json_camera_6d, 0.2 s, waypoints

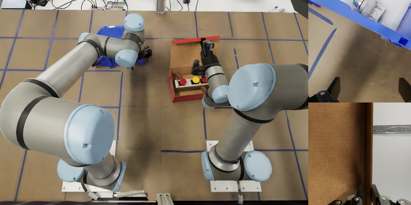R 241 -300 846, -14 -90 41, 0 -42 -91, 17. L -80 -204 936, -2 31 95, 85 -50 18, 87. Camera 959, 1 -31 -95
{"right": {"position": [0.241, -0.300, 0.846], "rotation": [-0.990, 0.130, -0.055, -0.005, -0.417, -0.909], "gripper": 0.017}, "left": {"position": [-0.080, -0.204, 0.936], "rotation": [-0.528, -0.809, 0.259, 0.849, -0.497, 0.179], "gripper": 0.087}}

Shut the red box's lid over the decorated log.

{"right": {"position": [0.244, -0.292, 0.808], "rotation": [-0.990, 0.129, -0.057, -0.010, -0.469, -0.883], "gripper": 0.016}, "left": {"position": [-0.080, -0.204, 0.936], "rotation": [-0.529, -0.808, 0.259, 0.849, -0.497, 0.180], "gripper": 0.087}}
